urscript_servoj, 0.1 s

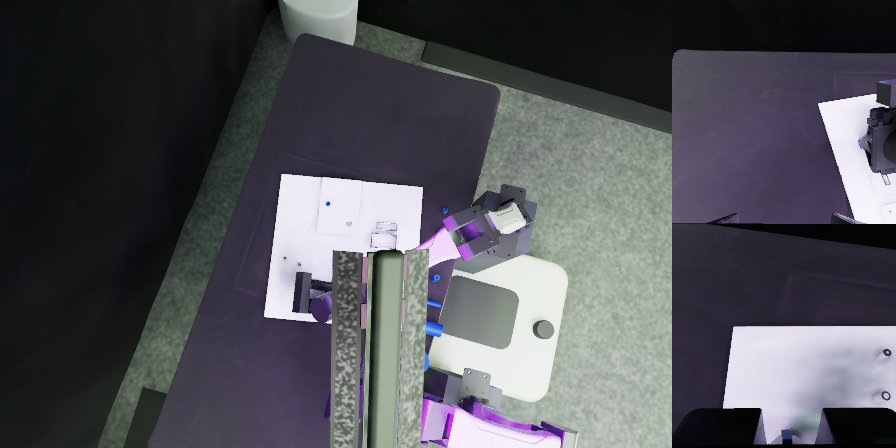R joints 41 131 102 -20 22 24, 454 82 28, 70 12 -71, 16 -99 0, 6. L joints 0 72 71 -41 1 1, 334 245 212, 74 -2 -68, -3 -100 0, 73. Camera 382 144 1338, 5 -20 -98, -97 -25 1
servoj([0.7127, 2.2811, 1.7731, -0.3546, 0.3771, 0.4143]) # right
rq_move(234) # right
servoj([-0.0064, 1.2600, 1.2362, -0.7224, 0.0113, 0.0163]) # left
rq_move(2) # left

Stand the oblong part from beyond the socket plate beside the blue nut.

servoj([0.7140, 2.2716, 1.7849, -0.3765, 0.3780, 0.4153]) # right
rq_move(255) # right
